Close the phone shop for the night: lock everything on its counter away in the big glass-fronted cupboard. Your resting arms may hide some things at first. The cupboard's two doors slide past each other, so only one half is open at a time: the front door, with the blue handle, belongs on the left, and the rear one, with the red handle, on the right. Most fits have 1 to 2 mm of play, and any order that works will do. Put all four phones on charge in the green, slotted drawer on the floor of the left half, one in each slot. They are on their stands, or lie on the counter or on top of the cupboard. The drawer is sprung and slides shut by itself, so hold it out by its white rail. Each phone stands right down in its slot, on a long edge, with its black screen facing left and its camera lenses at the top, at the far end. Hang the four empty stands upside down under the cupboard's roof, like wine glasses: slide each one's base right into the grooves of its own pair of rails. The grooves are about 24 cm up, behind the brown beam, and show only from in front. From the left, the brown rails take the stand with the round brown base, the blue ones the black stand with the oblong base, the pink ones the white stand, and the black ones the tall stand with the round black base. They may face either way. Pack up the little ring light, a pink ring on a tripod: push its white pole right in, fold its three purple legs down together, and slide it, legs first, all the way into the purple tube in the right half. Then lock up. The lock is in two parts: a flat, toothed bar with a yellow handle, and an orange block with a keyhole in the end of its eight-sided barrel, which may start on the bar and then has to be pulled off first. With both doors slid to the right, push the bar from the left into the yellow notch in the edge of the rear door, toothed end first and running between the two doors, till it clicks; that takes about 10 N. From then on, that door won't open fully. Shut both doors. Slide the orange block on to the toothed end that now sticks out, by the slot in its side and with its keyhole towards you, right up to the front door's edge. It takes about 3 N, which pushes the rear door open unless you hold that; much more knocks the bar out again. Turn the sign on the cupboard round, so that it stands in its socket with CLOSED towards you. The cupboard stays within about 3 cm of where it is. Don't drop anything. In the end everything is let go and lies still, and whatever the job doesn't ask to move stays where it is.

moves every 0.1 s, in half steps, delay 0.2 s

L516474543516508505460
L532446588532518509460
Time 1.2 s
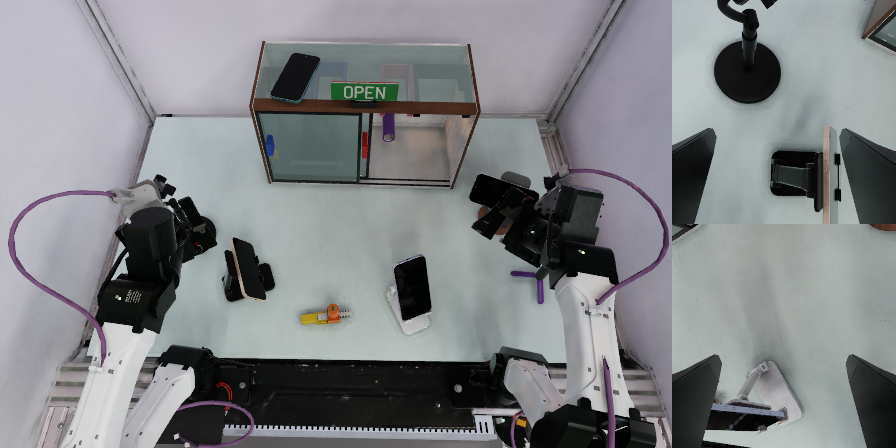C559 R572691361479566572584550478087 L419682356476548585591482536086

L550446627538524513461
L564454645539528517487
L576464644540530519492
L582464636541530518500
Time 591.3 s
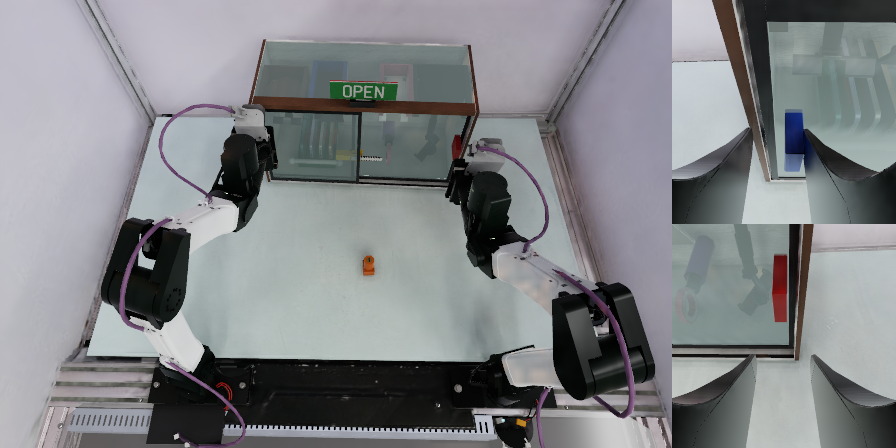C559 R562691400504517598600500496037 L452691423504517598600499496035

L497504499
hold
L507504483498496501500
L516508466496492501500
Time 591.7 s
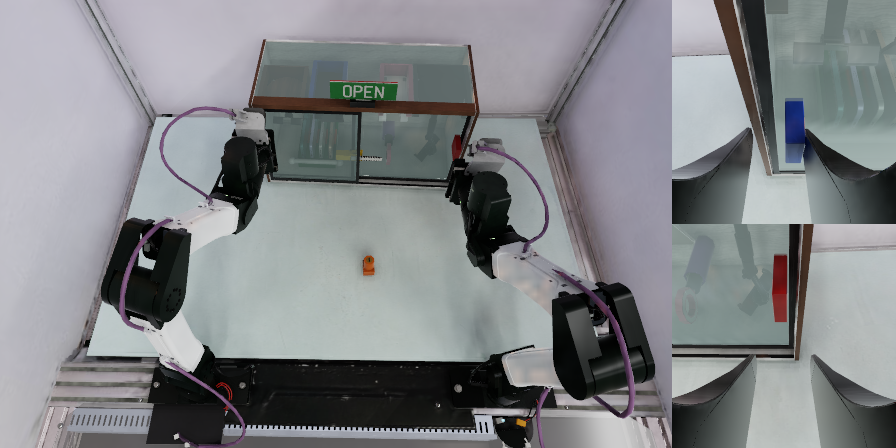C559 R562691400504517598600500496037 L451693422505518598600499495035

L530510436491502505500
L538502413490512509500
L555484409490530516520
L569472418490542520520
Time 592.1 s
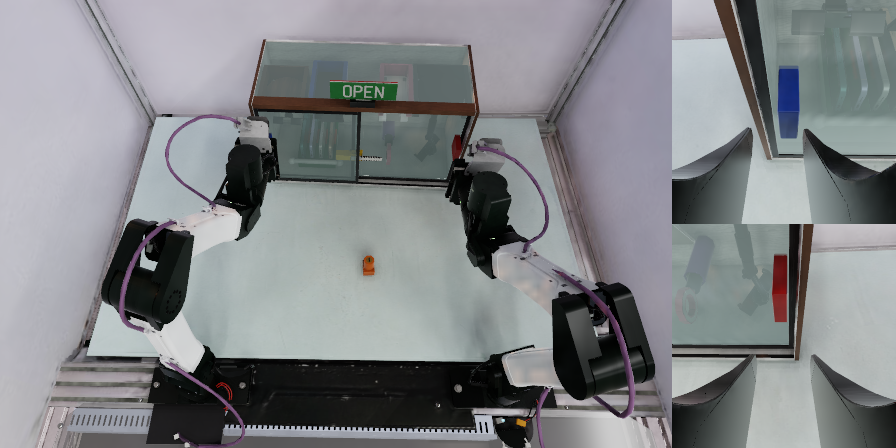C559 R562691400504517598600500496037 L453698417504523597600502496035

L590504434479556527514
L604552438467568535500
L611576434462576539500
L613570433462580539500
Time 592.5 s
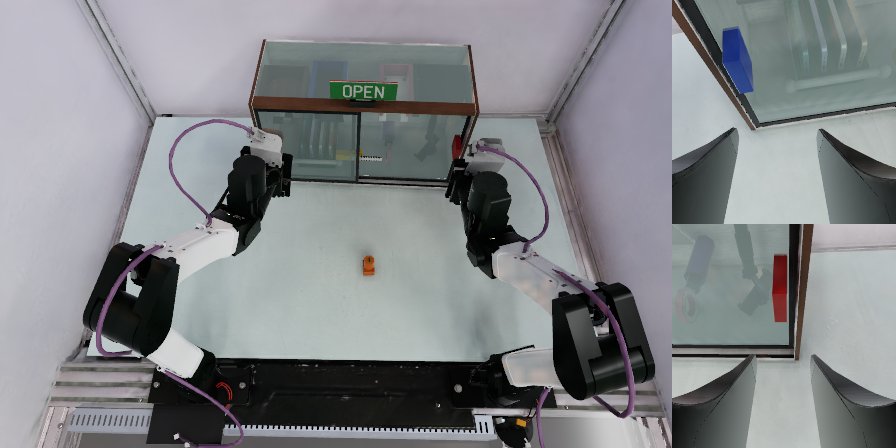C559 R562691400504517598600500496037 L460697407517529594597511479054

L613556425465584534500
L610544417467586529500
L604538404468588525500
L599538396467590521500
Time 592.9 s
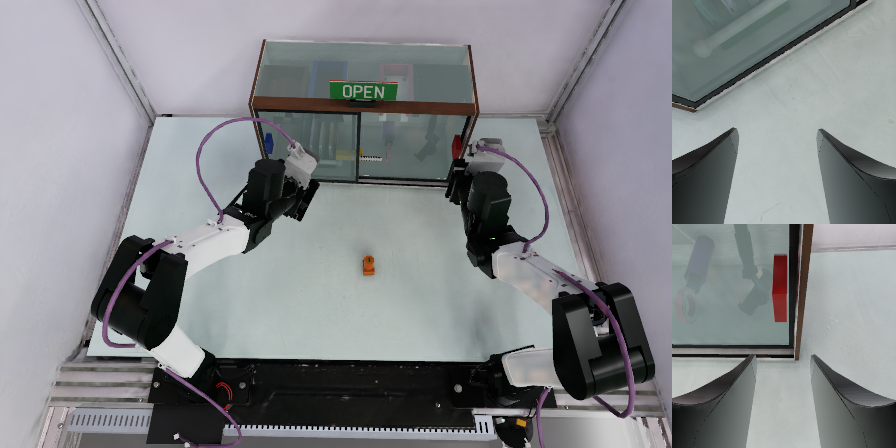C559 R562691400504517598600500496037 L474709398539551577581521445054

L594532387467590516500
L590526380468588512500
L583516376468584506500
L578506375469582501500
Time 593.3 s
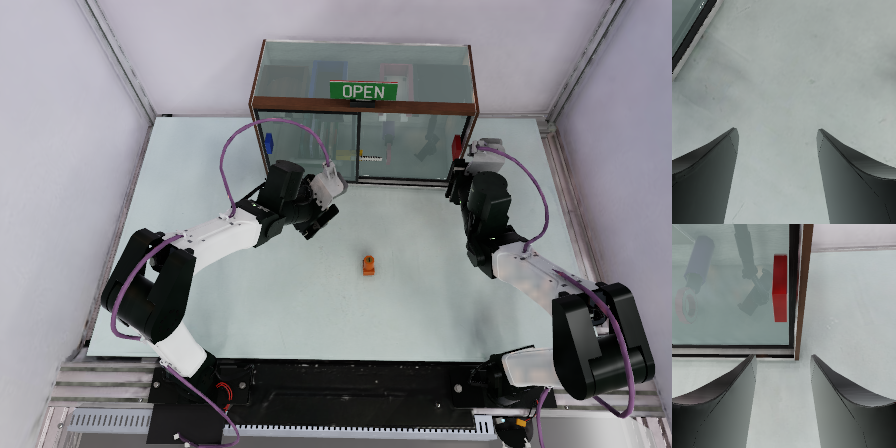C559 R562691400504517598600500496037 L486716386557566549551518416054

L570498388472572496500
L567490399475562493500
L570490428484546490500
L575490451492534488500
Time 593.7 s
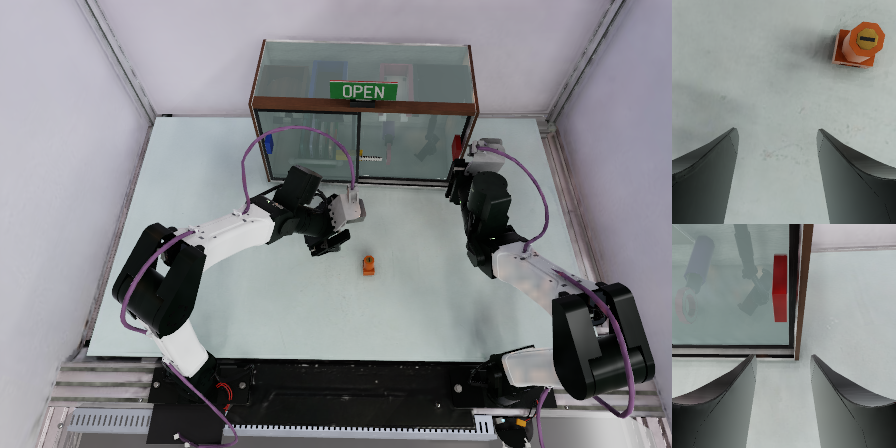C559 R562691400504517598600500496037 L496720372567572519519509402054

L562510464491522492500
L549526468489514499500
L536514476491510499500
L530498482494508495500
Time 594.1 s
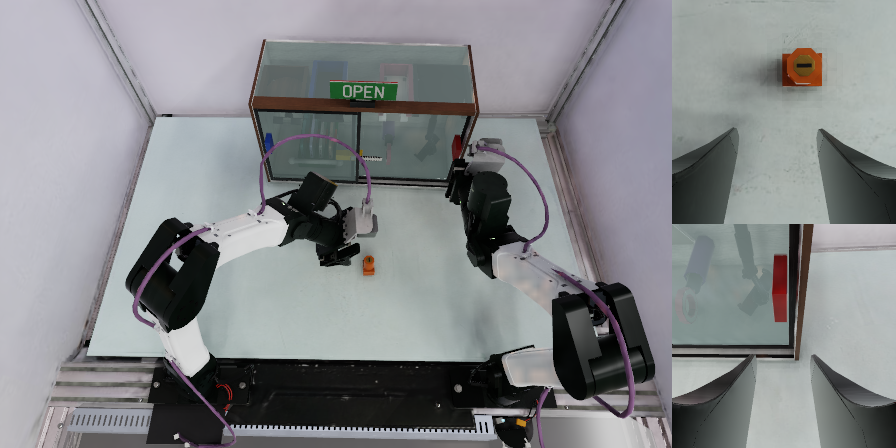C559 R562691400504517598600500496037 L502724365569572506505504400054

L526482490498506492500
L523476493498504492500
L522478491498504492500
L520478490496504495500
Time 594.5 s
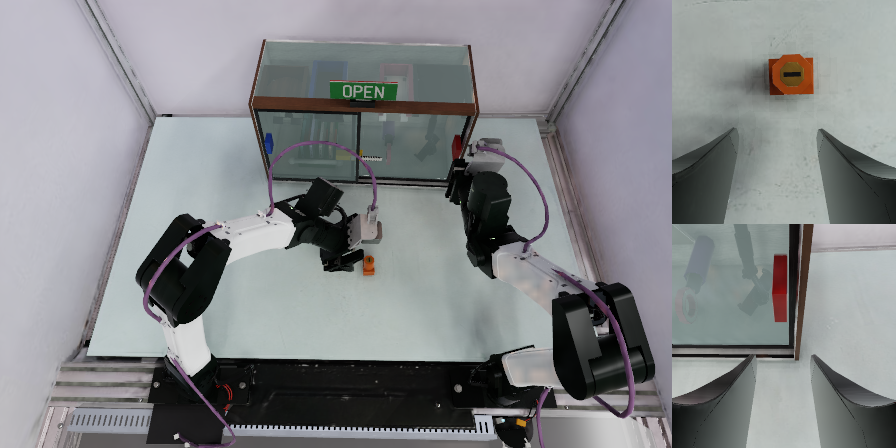C559 R562691400504517598600500496037 L504728364568573503503502400054

L520478490496504495500
L516480491496504495500
L508490491
L499498490
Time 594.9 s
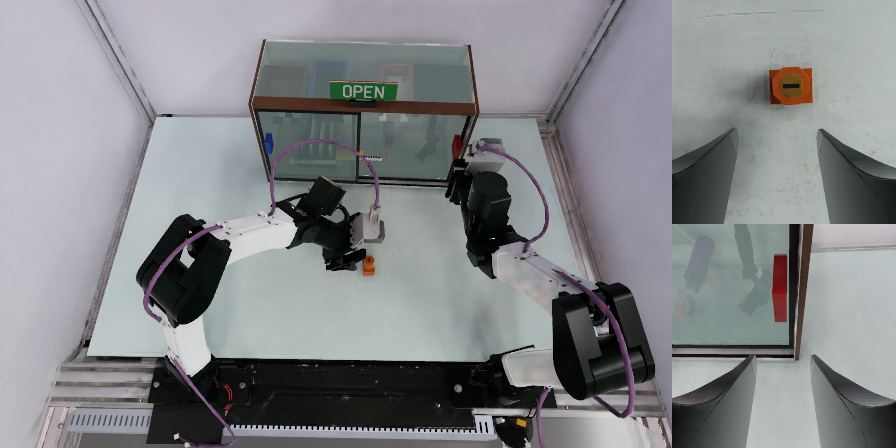C559 R562691400504517598600500496037 L506726364570572503501503400054

L496502493
L497500497
hold
hold
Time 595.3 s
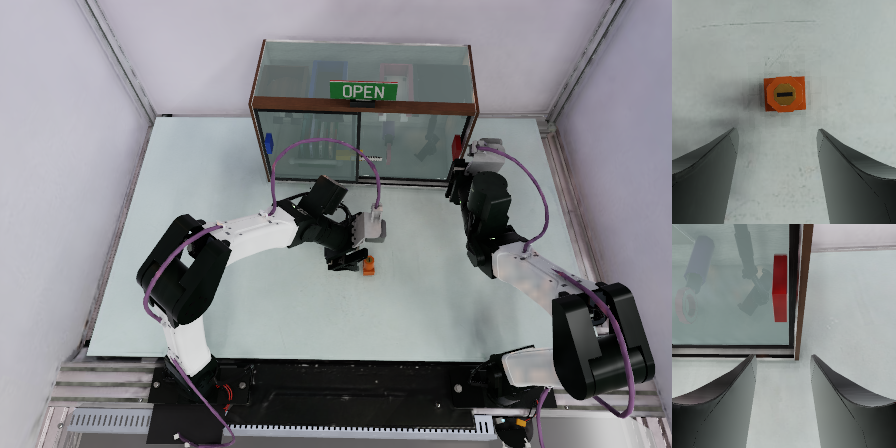C559 R562691400504517598600500496037 L507725363570571501501501400054

hold
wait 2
L508502498502496499500
L517506493502492499500
L523514495502492499500
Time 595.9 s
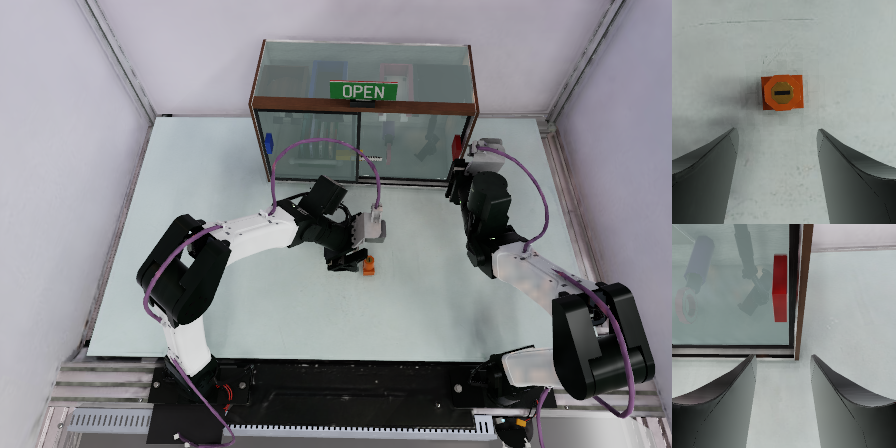C559 R562691400504517598600500496037 L507725362570572500501500400054

L525522500504492499500
L519532507504492501500
L516542512503492503500
L514548510502492506500
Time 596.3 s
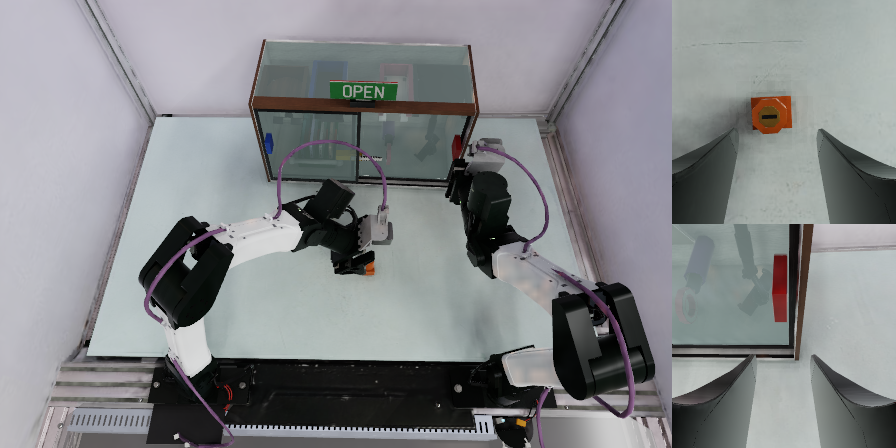C559 R562691400504517598600500496037 L511724360572570500501499400054

L513546508502494506500
L512538511506494505500
L513530515507494502500
L513528515507494502500
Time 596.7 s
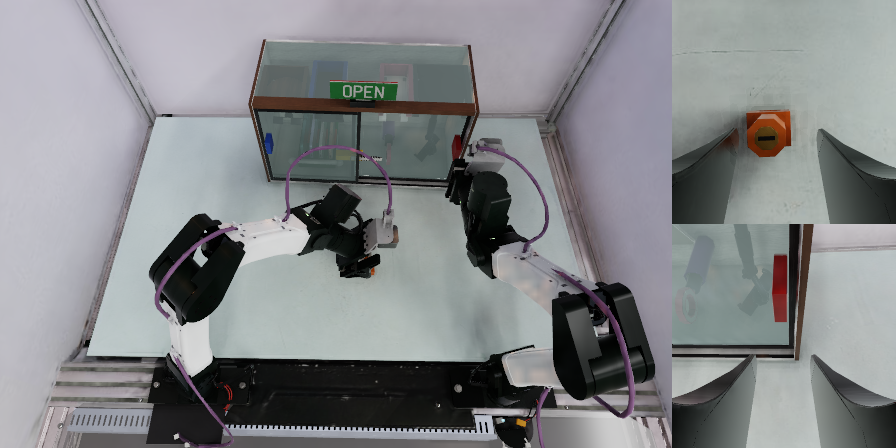C559 R562691400504517598600500496037 L513728360571571500502498400054

L513528515505494503500
L511528515505494503500
L509522514505496503500
L507514517507496502500
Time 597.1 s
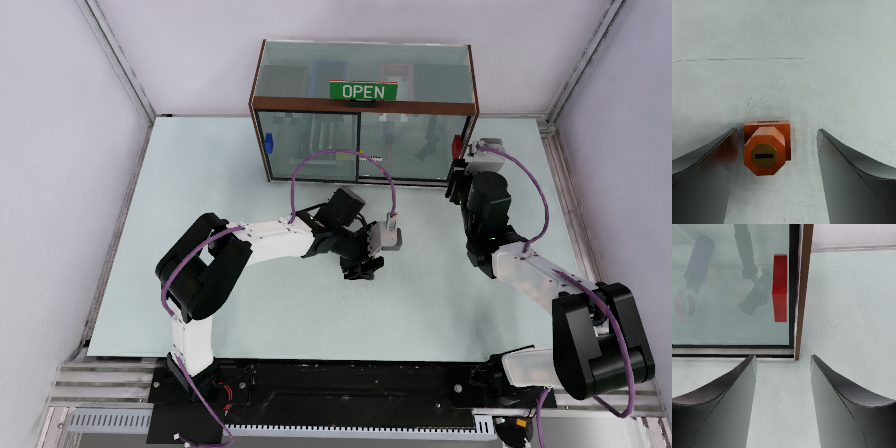C559 R562691400504517598600500496037 L515731360571571501503498400054

L505510517508496500500
L503510518509496501500
L503512516507496502500
L500514515505496503500
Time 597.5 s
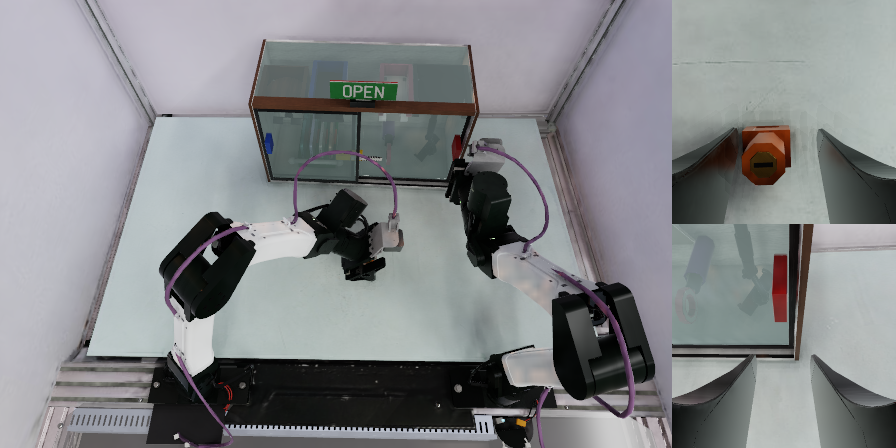C559 R562691400504517598600500496037 L516732360571571501503498400054

L500512513505496503500
L500508508
L502502506
hold
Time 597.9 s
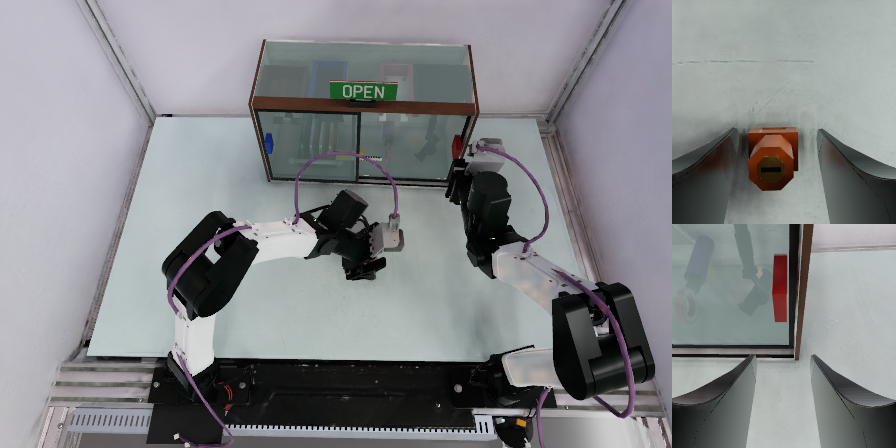C559 R562691400504517598600500496037 L516733361570571503504500400054

hold
hold
hold
hold
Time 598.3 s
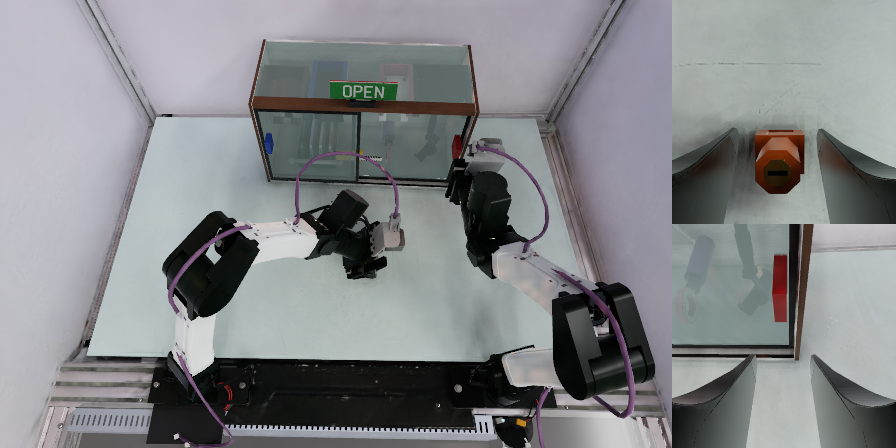C559 R562691400504517598600500496037 L517733362570571505505501400054

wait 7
L497500499498500501460
L497500499498500501460
L497500499498500501460
L497500499500500500469
L497500499500500500468
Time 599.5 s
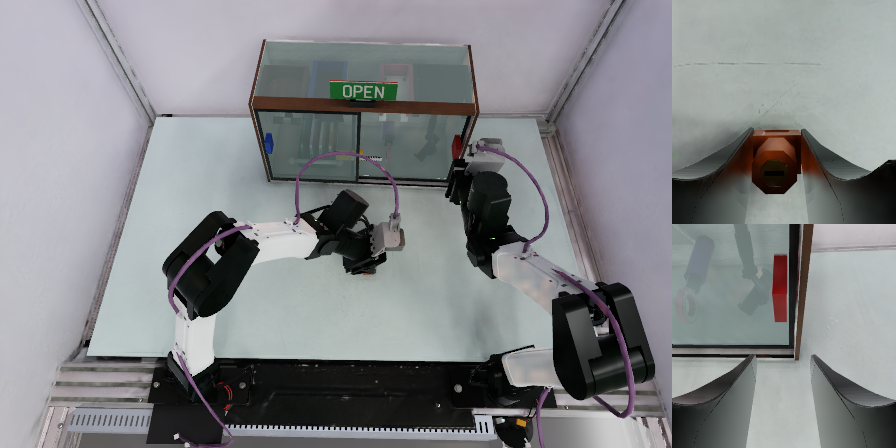C559 R562691400504517598600500496037 L517733362570571504505501400032

L497500499500500500468
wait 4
R498492515503500501500 L494490495496500501490
R497486530507502502500 L491478492495500504490
R492490547507500502500 L491458492
R491488559507500502500 L493438492
R494484561509500501500 L505410517514500498490
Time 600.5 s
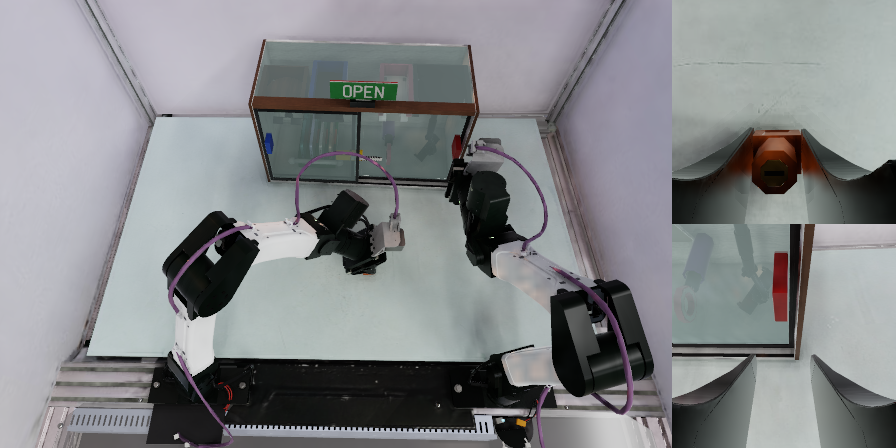C559 R562692401504518598600500496037 L516733362569572504505501400032

R500480561509500501500 L523384545534498489490
R501480558509500501500 L537380566555500483490
R502482560509498501500 L546390572570504482490
R502492554504500501500 L551416583579508484490
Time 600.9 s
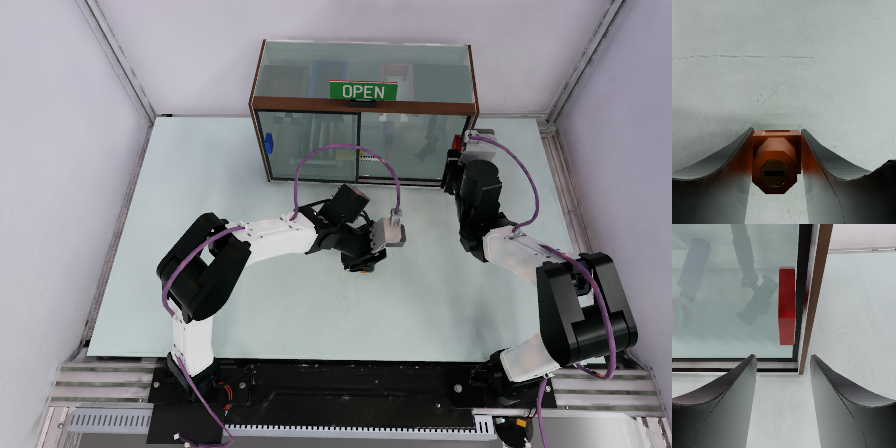C559 R561694409505519598600500495037 L515727362568573505506502400032

R503502549502500499500 L553434596586510486490
R502500533 L549436610591508484490
R501494523 L543440617594506485490
R500484515 L537446618597502488490
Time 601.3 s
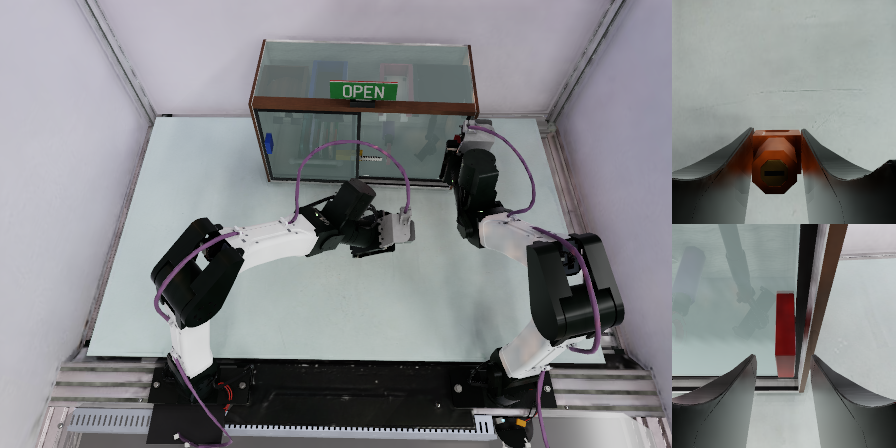C559 R562696415505520598600500494037 L521718371572565523503531405032

R502480512506500500500 L531446618598500490490
R502480512506500500500 L522434617604496490490
R502480512506500500500 L516422617606494490490
R502482512506500500500 L502418608608490491490
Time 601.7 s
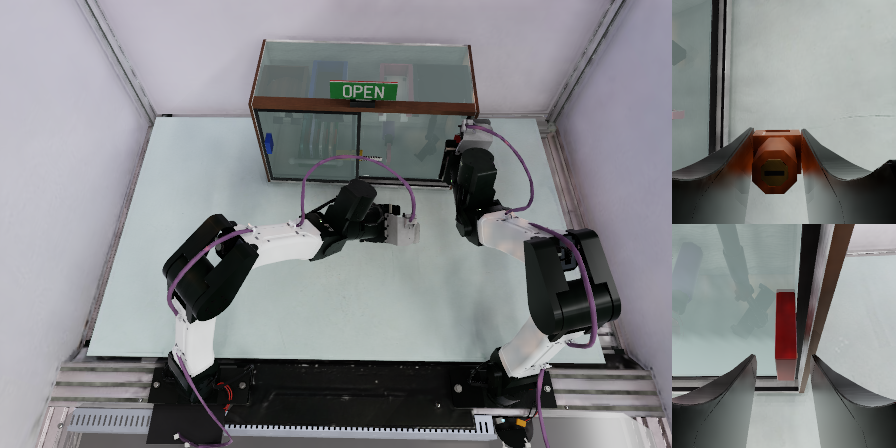C559 R562697416505520598600500494037 L526716385575551543501564423032

R500488508 L492416603606488492490
R499498504 L480418590601486494490
L470418585596482493490
L473422569586490492490
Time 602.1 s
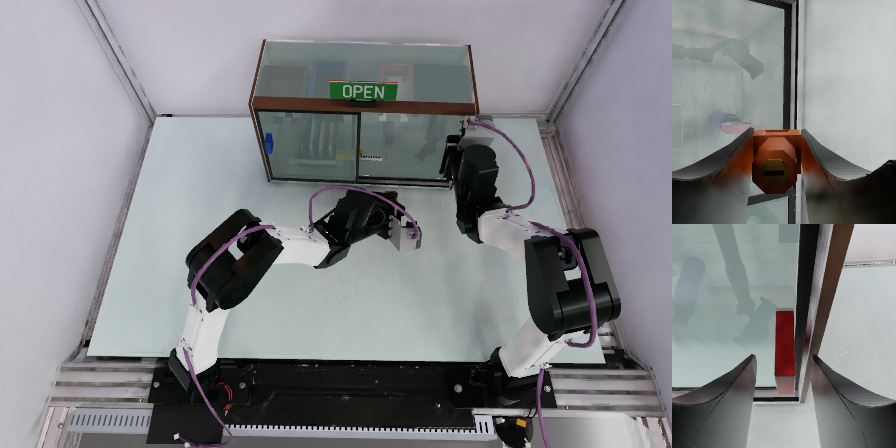C559 R562694418506518598600501494037 L529714397576529558500589455032

L483426552577498491490
L484448543559502494490
L485466538547502496490
L482466541532500496490
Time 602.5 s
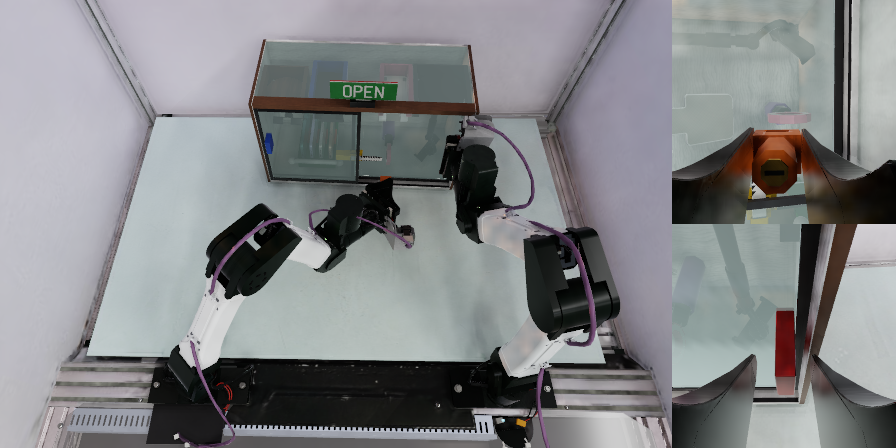C559 R562694418506518598600500494037 L526713405575511566499599484032

L479460546523500495490
L472444553520496492490
L469436556522494489490
L477444541520494490490
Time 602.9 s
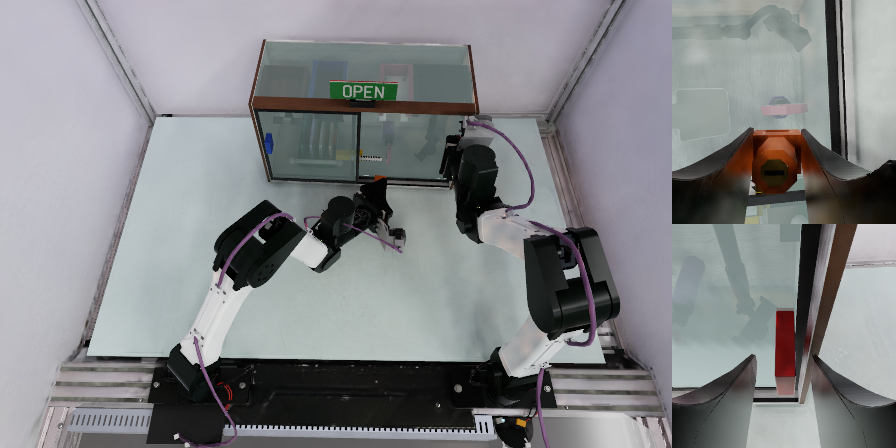C559 R562694418506518598600500494037 L523717410575509565495600491032

L487452527518496490490
L498456515516498491490
L502454512516500491490
L500452515516498491490
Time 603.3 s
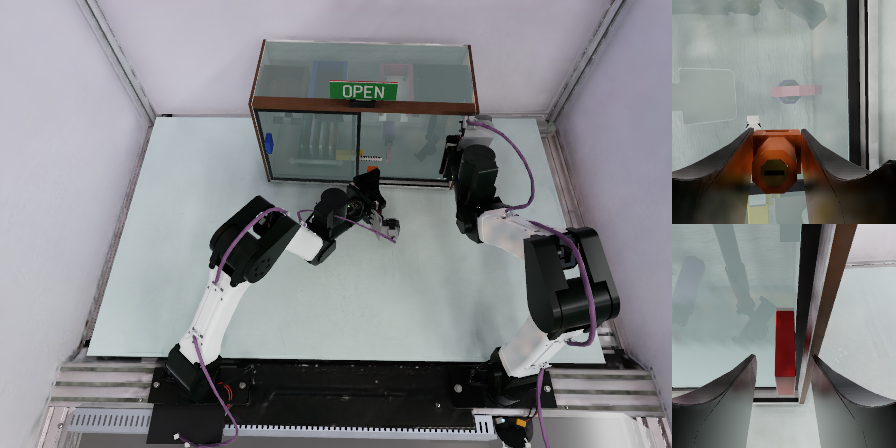C559 R562694418506518598600500494037 L519715414574507567497600493032

L500452515516498491490
L500454513517498493490
L497466509513498494490
L494482508508498498490
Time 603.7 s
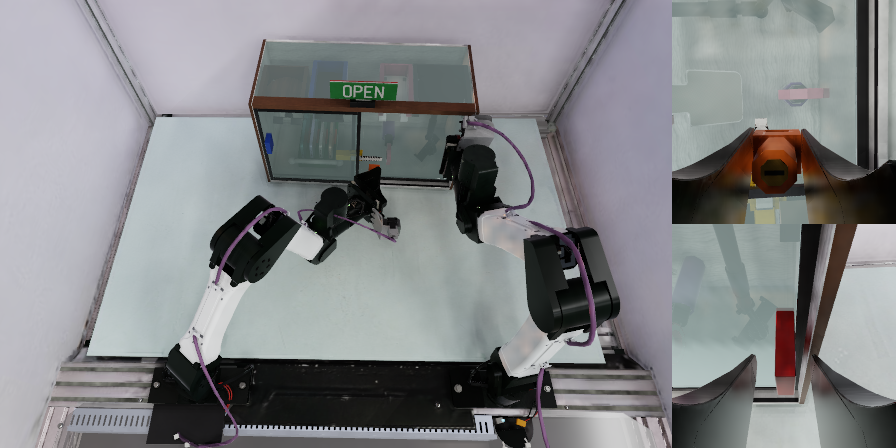C559 R562694418506518598600500494037 L520713415574504567499600496032

L495494506
L497502503
L500504500
L500506500
